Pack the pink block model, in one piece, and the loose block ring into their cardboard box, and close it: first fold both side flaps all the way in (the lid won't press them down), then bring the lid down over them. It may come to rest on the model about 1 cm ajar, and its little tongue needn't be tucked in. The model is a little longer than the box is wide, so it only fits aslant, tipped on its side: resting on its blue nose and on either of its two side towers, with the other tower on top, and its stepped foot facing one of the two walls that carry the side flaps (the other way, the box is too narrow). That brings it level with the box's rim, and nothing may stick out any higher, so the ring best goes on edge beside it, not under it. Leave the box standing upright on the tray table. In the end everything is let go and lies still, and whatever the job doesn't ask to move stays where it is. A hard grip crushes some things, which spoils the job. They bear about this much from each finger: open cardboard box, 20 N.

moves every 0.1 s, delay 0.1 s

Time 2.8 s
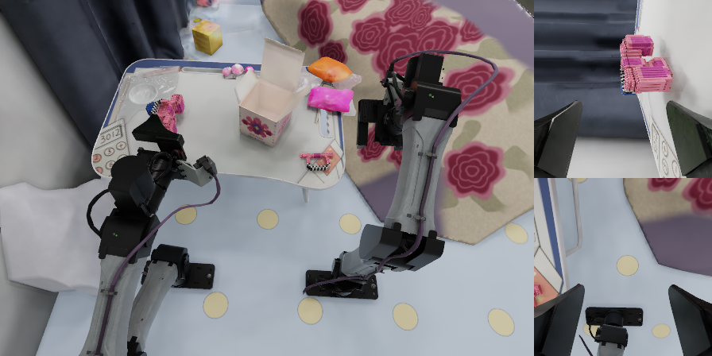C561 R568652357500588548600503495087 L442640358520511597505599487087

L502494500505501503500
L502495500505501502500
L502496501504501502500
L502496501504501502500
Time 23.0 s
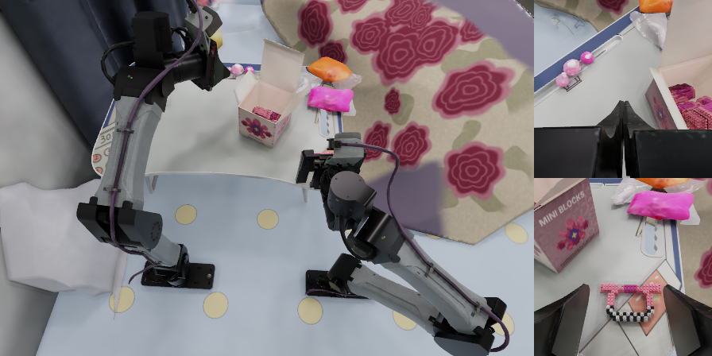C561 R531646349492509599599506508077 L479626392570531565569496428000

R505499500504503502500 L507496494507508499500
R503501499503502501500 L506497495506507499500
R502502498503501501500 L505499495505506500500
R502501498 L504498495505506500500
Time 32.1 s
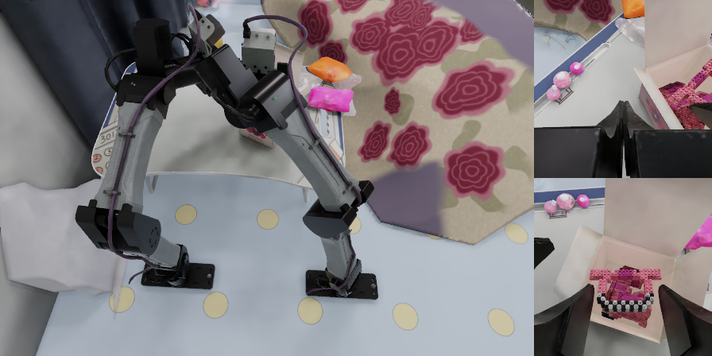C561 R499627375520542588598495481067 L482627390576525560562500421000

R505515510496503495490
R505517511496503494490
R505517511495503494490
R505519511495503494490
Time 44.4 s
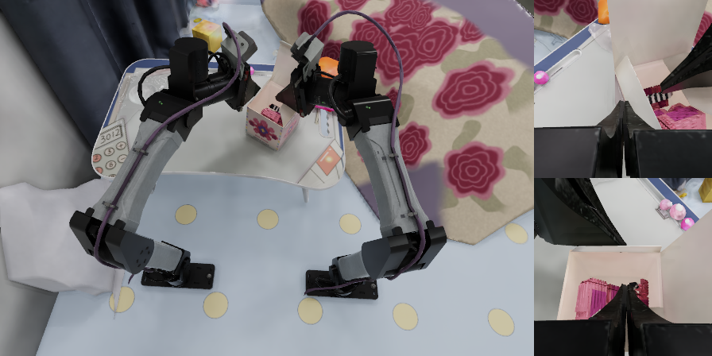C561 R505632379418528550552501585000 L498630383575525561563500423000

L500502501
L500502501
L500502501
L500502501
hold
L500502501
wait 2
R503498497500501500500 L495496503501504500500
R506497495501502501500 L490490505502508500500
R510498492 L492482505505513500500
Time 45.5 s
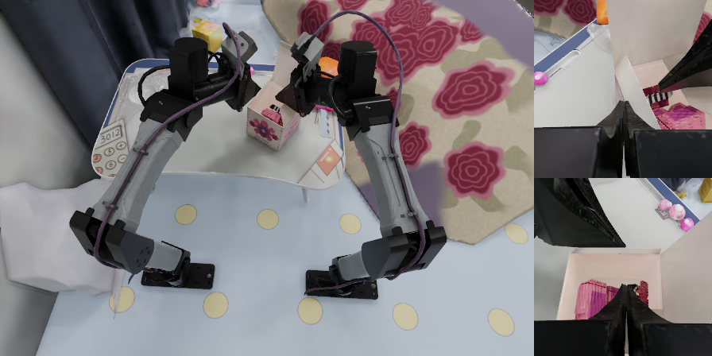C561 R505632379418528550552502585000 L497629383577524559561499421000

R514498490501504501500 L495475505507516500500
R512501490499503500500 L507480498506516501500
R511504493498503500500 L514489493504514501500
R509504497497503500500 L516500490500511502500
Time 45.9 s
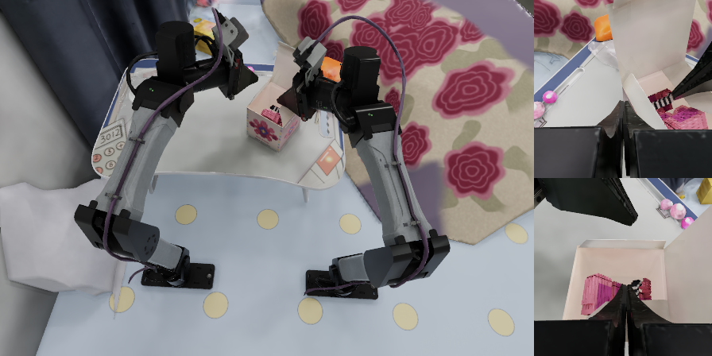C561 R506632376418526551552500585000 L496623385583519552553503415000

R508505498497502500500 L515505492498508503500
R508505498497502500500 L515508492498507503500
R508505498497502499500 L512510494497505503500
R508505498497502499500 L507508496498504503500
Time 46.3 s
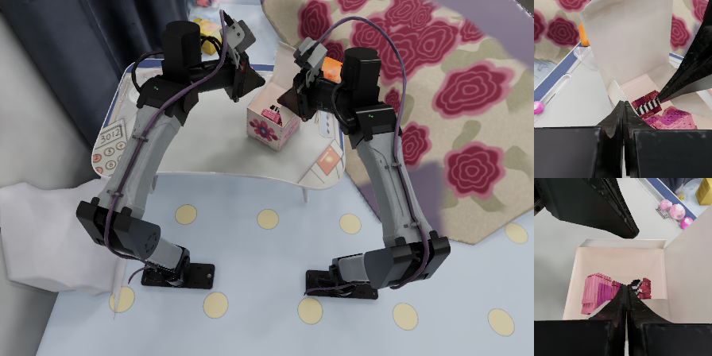C561 R506632376418526551553499585000 L501624382587520546546503411000

R508504498497502499500 L506511497497503503500
R507505498496502499500 L506514497496503503500
R505505497497502499500 L506516498495503503500
R503505497497501499500 L504519498495503503500
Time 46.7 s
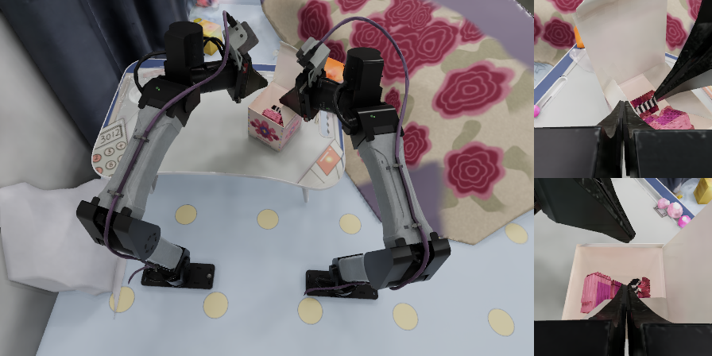C561 R508631376418526552554500584000 L502624381587520544545503411000

R502505498497501499500 L504522499494502504500
R501505498 L504523499494502504500
R500505499 L503518499495502503500
R500504499 L502517500495502503500
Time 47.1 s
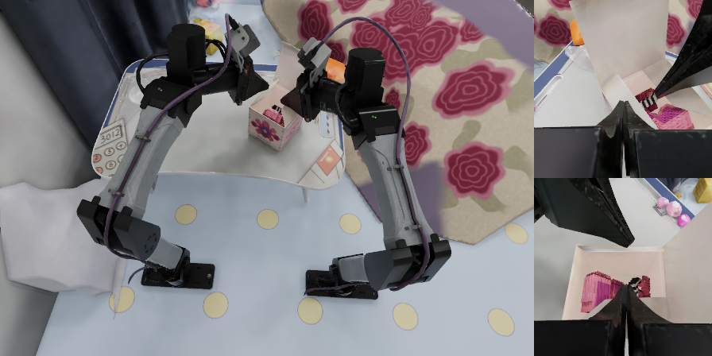C561 R508631376419526552554500584000 L502626381588521543544501410000

R500503499 L502515500496502503500
R499503499 L502514500496502503500
R499503499 L502514500496502503500
R500503499 L502514500496502503500
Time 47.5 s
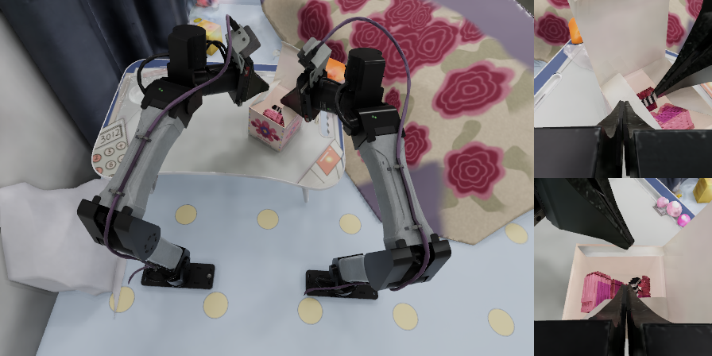C561 R508631376419526552554500584000 L502626381588521543544501410000

R500503499 L502513500496501503500
R500503499 L501511500496501502500
R499503499 L500506499
R500503499 L500502499
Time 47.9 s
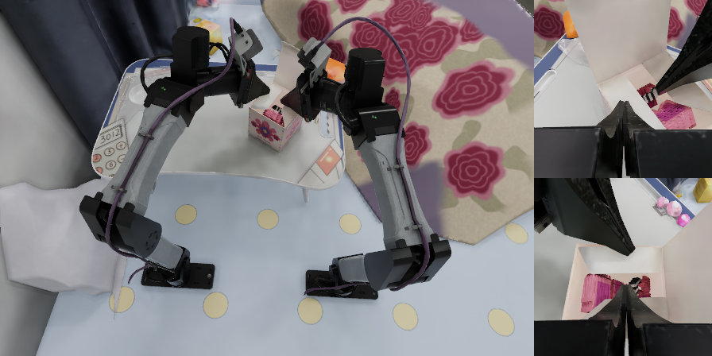C561 R508632376419526552554500584000 L503629381588524541542499409000

R500502500
R500502500
R500502500
R499502500
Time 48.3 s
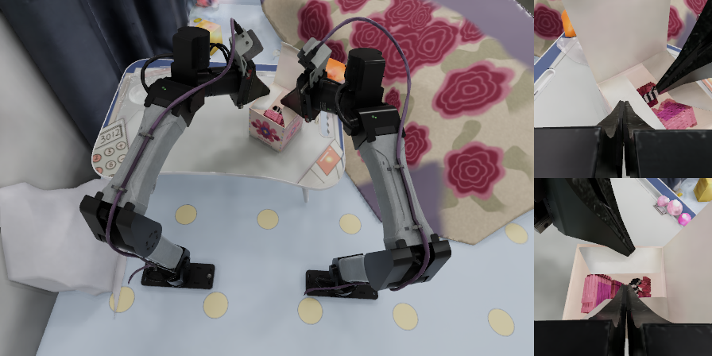C561 R508632376419526552554500584000 L503629381588524541542499409000

R499502500
R499502500
hold
R500502500
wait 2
R507489496501501503500 L497496499501499500500
R513475492503502506500 L495490498502498500500
R514470490504502507500 L494488498503498499500
R525464487507505508500 L487487487505497499500
R531458486511505509500 L480485477507496498500
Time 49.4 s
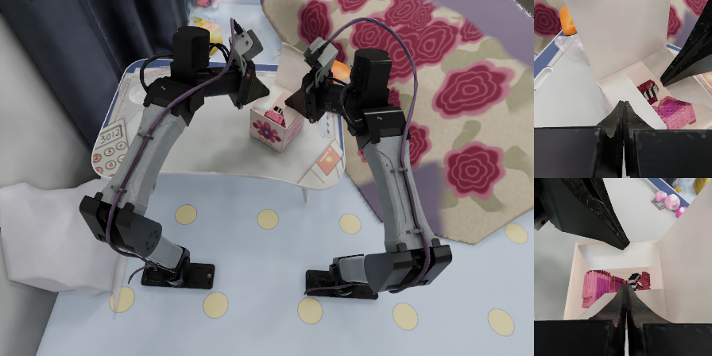C561 R513631374421527555558506581000 L503629380588525540542498409000

R528457487513504509500 L478484471507496498500
R525454491517501509500 L477488465507496498500
R522454495518498508500 L480493464508496498500
R521456499518497507500 L483499466507497498500
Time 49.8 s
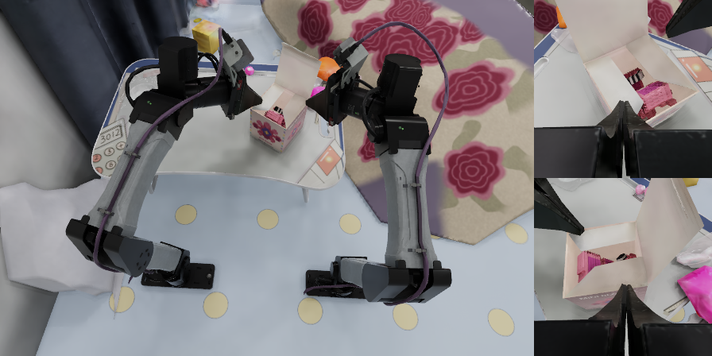C561 R525627371426524563567512574000 L497629369587525542544499410000

R519456511519495506500 L489508471504499499500
R516454521521492504500 L496519476500500500500
R513453526522492503500 L500523483499501501500
R510452533523490501500 L506525492497502501500
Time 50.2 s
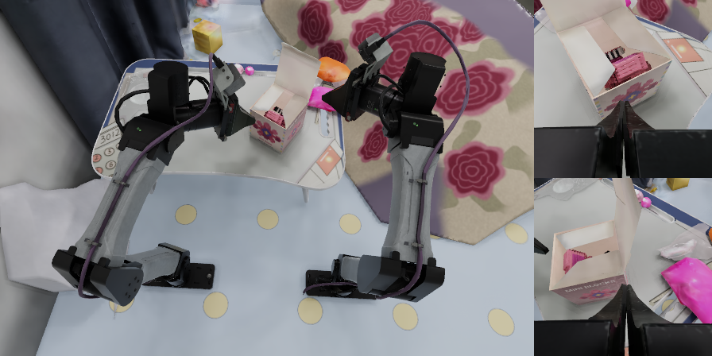C561 R533625376426520565567518572000 L495637360587528540543496410000

R506451535524489501500 L512522498497504501500
R502451526524489499500 L510513502
R487457523523487499500 L508510507500501500500
R473458519523484499500 L507508509501501500500
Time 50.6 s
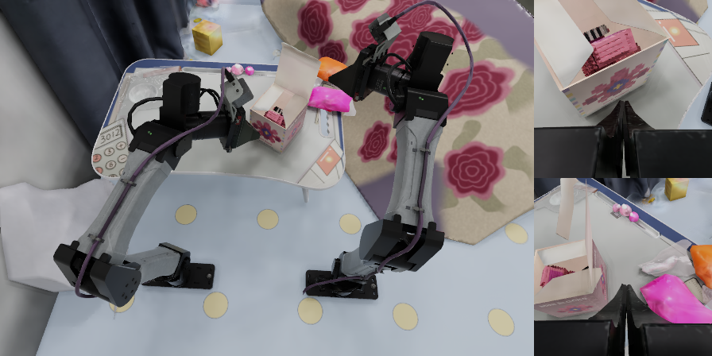C561 R536622387423516562564519575000 L498644359588533535540491409000

R471460517522485499500 L506504509
R462463512521483499500 L505501509503500499500
R459465506521482500500 L503498508504500499500
R458466491521482500500 L502495507505499499500
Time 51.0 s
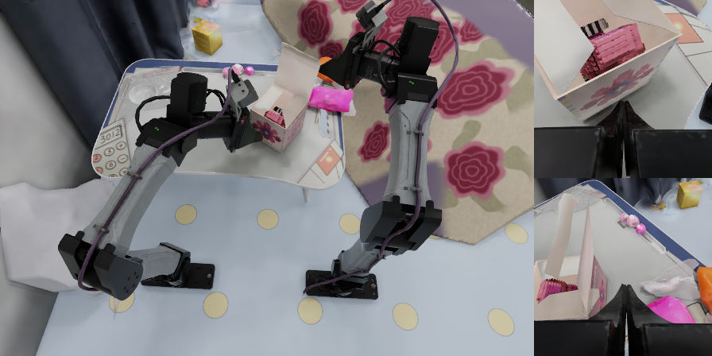C561 R528621392417515554556518581000 L499646360588535533539488409000

R461469478520483501500 L502494506505499498500
R468472468520485501500 L501492505506499498500
R471475461520486501500 L501492505506499498500
R472476456521486500500 L501492505506499498500
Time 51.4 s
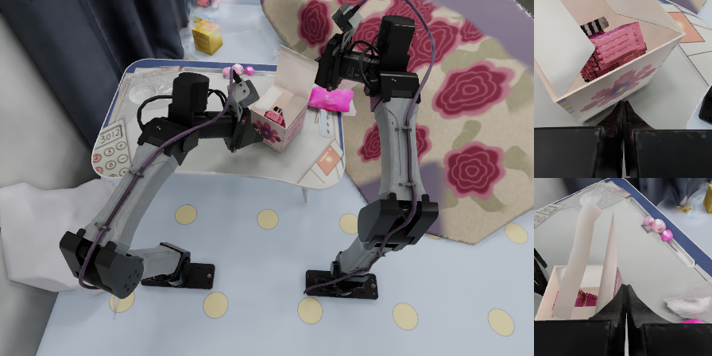C561 R517624388411516543546520586000 L499647360588535532538488409000

R473478456523486500500 L501492505506499498500
R476485462522486499500 L501493505505499498500
R481491470521487498500 L500494503504500499500
R485492479520488499500 L500494501503500499500
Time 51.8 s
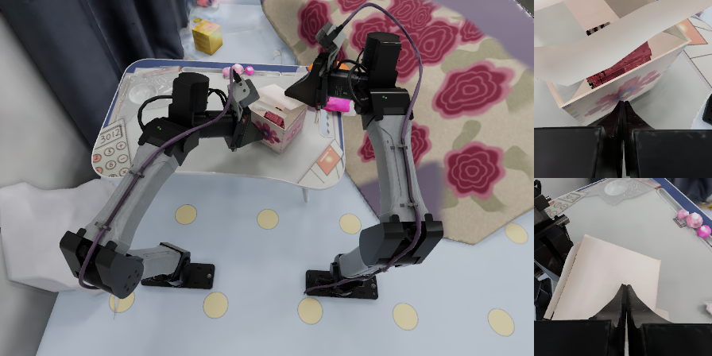C561 R509627376408517535538518591000 L500646361588534533539490408000

R489488486519490500500 L500495500
R491487488518491500500 L500495500
R492485489518491501500 L500496500
R491488488517491501500 L500497500
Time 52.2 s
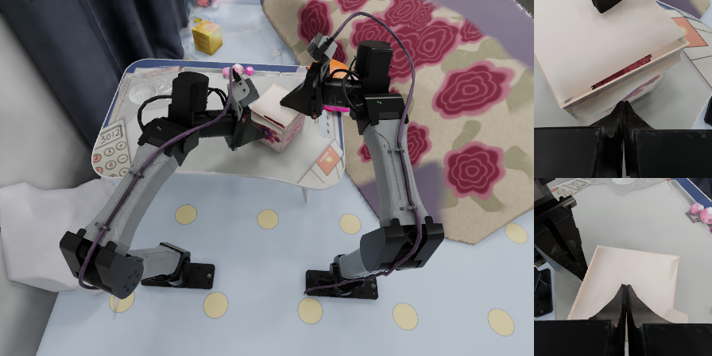C561 R507630373407520532534514593000 L500646361588533534539491408000

R491491488514491501500 L499498500
R491493489512491501500
R491496490510492501500
R490498490509492502500
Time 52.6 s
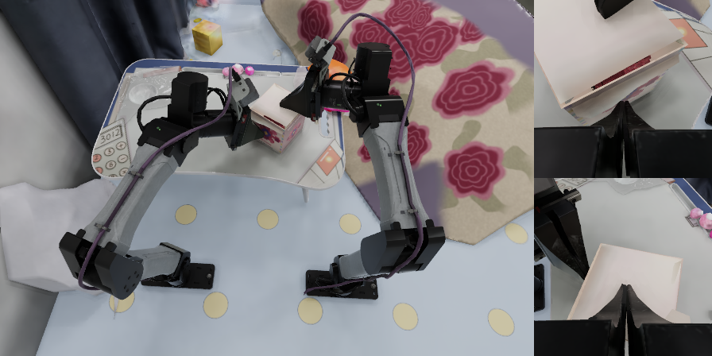C561 R507630372407520531533507594000 L500645361588533534539491408000

R490500489508492501500
R490500490506492502500
R490500491504492502500
R491500491503493502500
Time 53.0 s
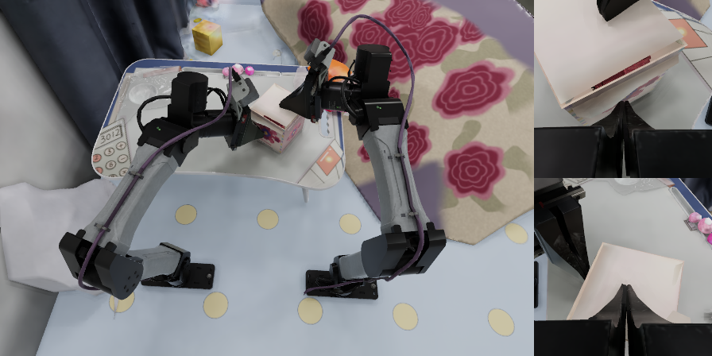C561 R507630372407519531532503595000 L500645361588533534539491408000

R491500491503493502500
R491500491503493502500
R491500491503493502500
R491500492502493502500
R491500493501493502500
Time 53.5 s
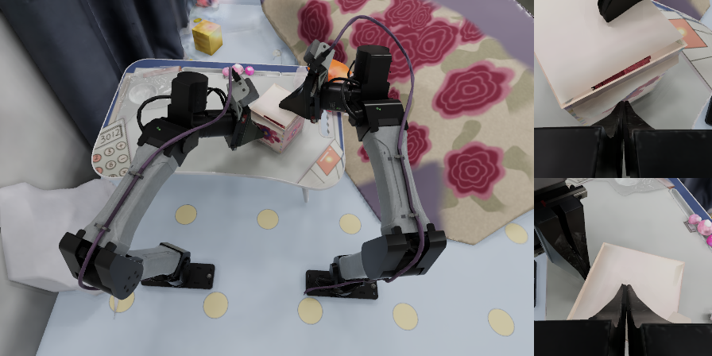C561 R507630371407519531531501595000 L500645361588533534539491408000

R492500493501493502500
R492500493501494502500
R492500493501494502500
R494500495501495502500
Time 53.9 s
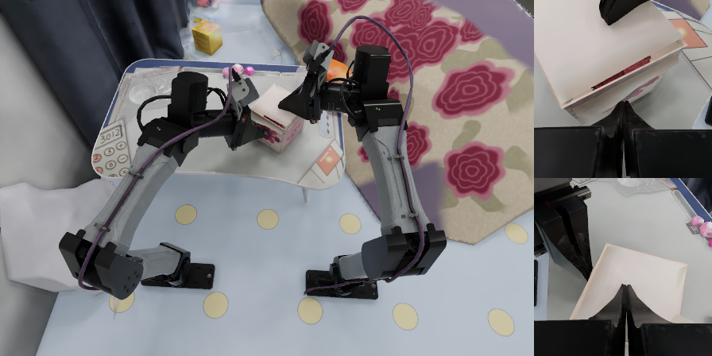C561 R506630371406518529530501596000 L500645361588533534539491408000

R494500495501496502500
R495500496500496501500
R495500496500496501500
R495500496500496501500
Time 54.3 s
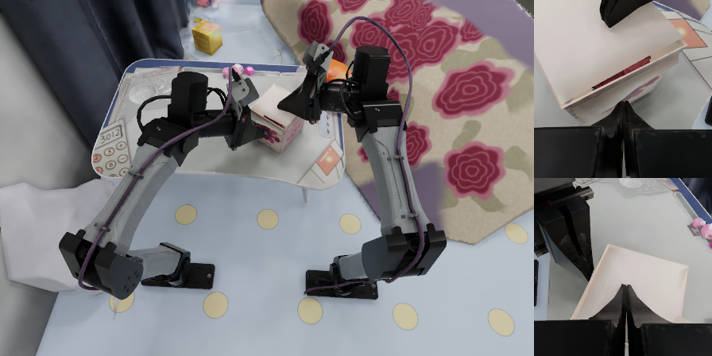C561 R506630371406518528529500596000 L500645361588533534539491408000

R495500496500496501500
R496500497500497501500
R497500498
hold
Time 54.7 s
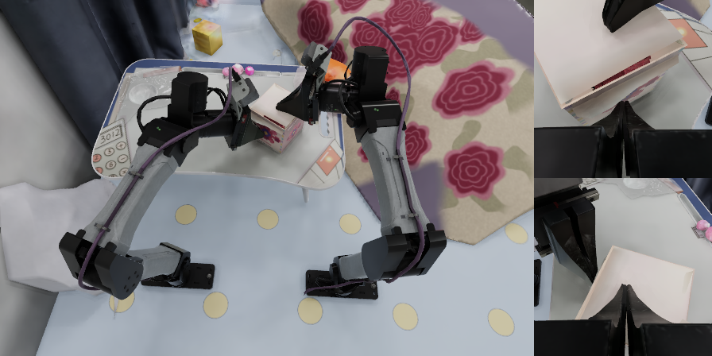C561 R504630369405517526527501596000 L500645361588533534539491408000

hold
hold
hold
hold
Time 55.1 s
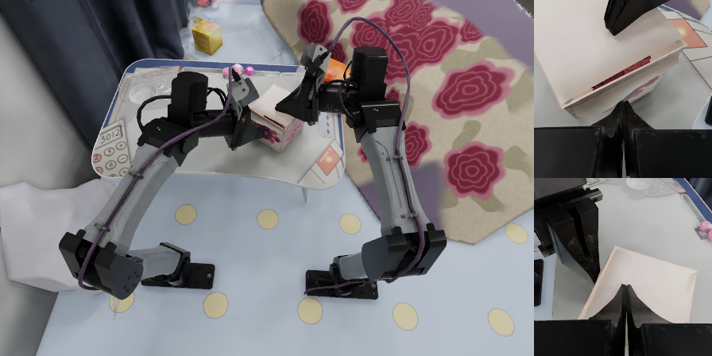C561 R504630369405517525526501597000 L500645361588533534539491408000

hold
R500500502
R500500502
R500500502
R501500502
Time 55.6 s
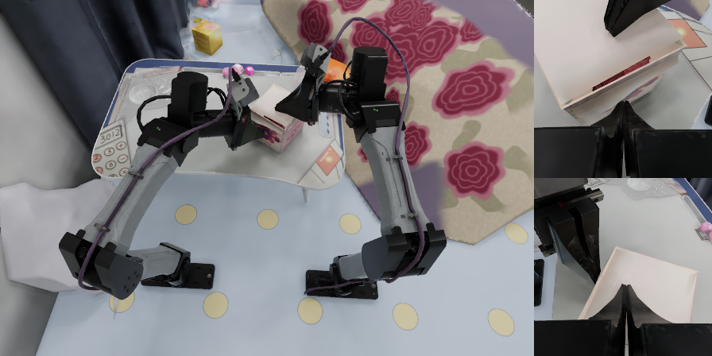C561 R504630369405517525525501597000 L500645361588532534539491408000

R501500502
R500500502
R505488500500503501500 L492497496502497499500
R509476498501505503500 L483493492505495499500
R516470494501508504500 L472486489508491498500
R524465491503511504500 L464487490509488498500
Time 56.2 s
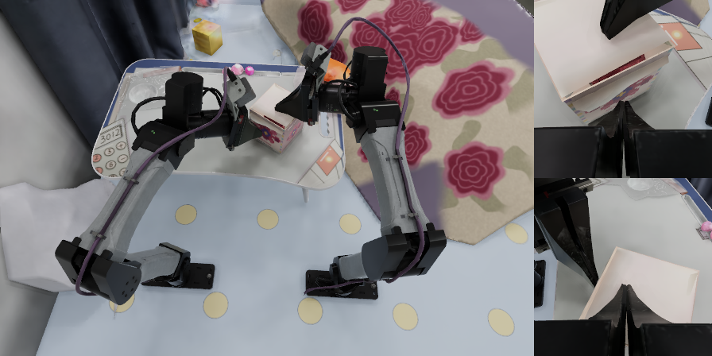C561 R504630369405517525526504597000 L497641359588529537540495409000

R524465489505511503500 L471497495505490499500
R528462486509512503540 L474501501503490500540
R527463485511512503540 L477504506501490500540
R528466487511513502540 L477504508501490500533
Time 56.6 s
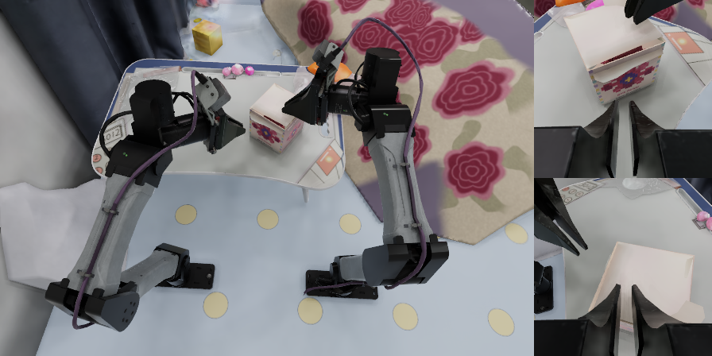C561 R510627366407516533534510593039 L487632357584520551551504414039

R523469489511511502540 L483505506500492500505
R520470492511510501540 L487505505500494500540
R519472493510509501525 L489506506499495500540
R519472493511509500507 L489506507499495500529
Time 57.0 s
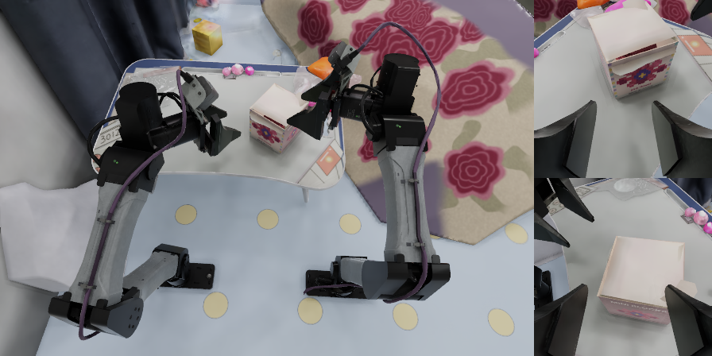C561 R515625364409514539540510591082 L483630357581517556556507417069

R517472491511508500500 L491505507499496500506
R516472490511508500500 L492504505499496500500
R515472490512507500500 L492502505500496500500
R515473490511507500500 L492501505500496500500
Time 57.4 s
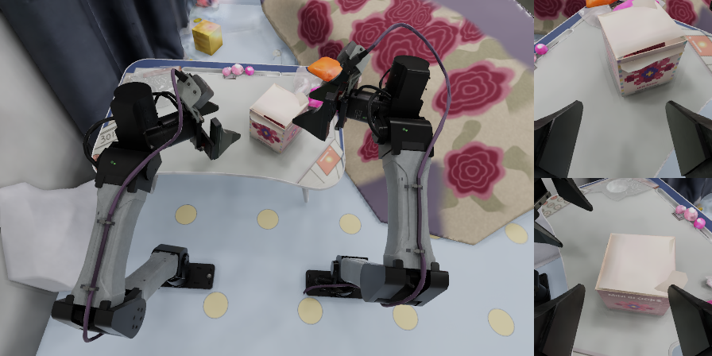C561 R518623363411514543545510589086 L480629358579517559559507419086

R513474490511507500500 L492500505500496500500
R510476491511505500500 L494501504500497500500
R508476492511504499500 L495501504
R507476493511504499500 L497501503
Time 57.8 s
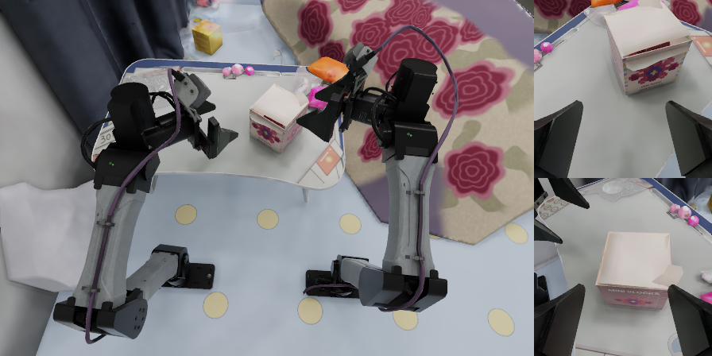C561 R520623362412513546548511587086 L479629359578517561560508421086

R507476493512504499500 L497501503
R507475494512504499500 L497501503
R507475494512504499500 L497501503
R505477495511503499500 L497501503
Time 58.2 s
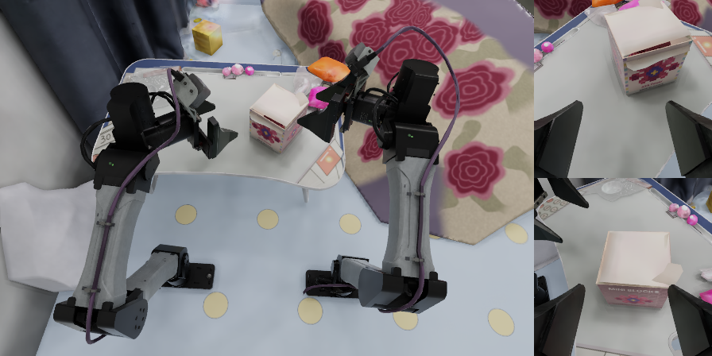C561 R521622361413513548549510587086 L479629359578517561561508421086

R503480497510502499500 L498501503
R502485500508501499500 L499501502
R501491502505501499500 L500501502
R501496502 L500501502
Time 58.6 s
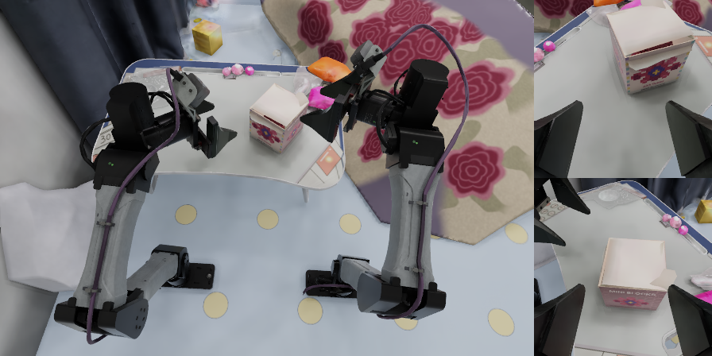C561 R522617360414510549550503587086 L478629359577517561561508421086

L500501502
L500501502
R500501502 L500501502
R500501501 L499501502
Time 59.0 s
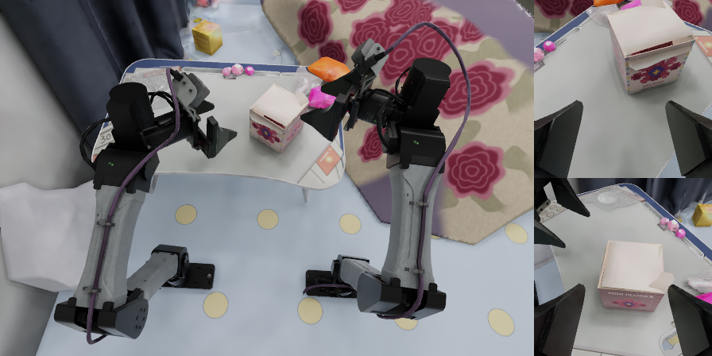C561 R522616360414509550550501587086 L478629359577517561561508421086

R500501501 L499501502
R500502501 L500501502
R500502501
R500502501
R500502501
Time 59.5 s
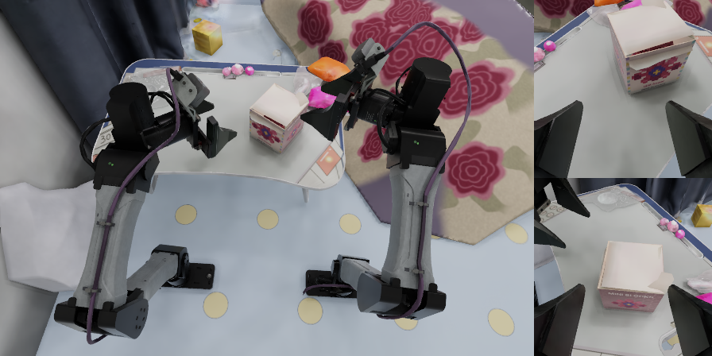C561 R522616360414509550550501587086 L478629359577517562561508421086

R500502501
R500502501
R500502501
R500502501
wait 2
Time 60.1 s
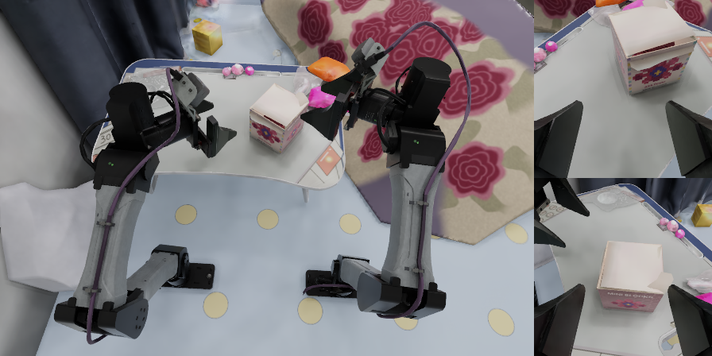C561 R522616361414509550550501587086 L478629360577516562562508422086

L500502500
hold
hold
hold
hold
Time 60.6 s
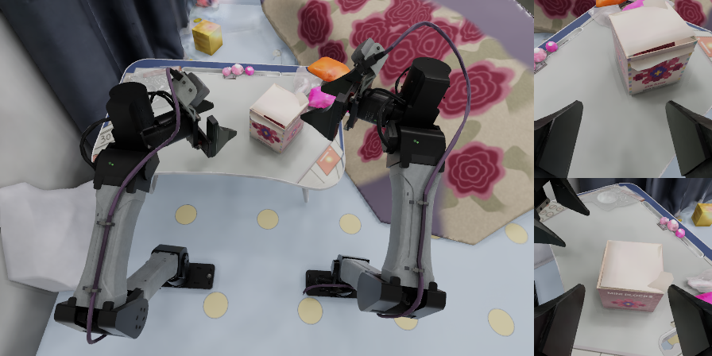C561 R522616361414509550550502587086 L478629360577516562562508422086

done
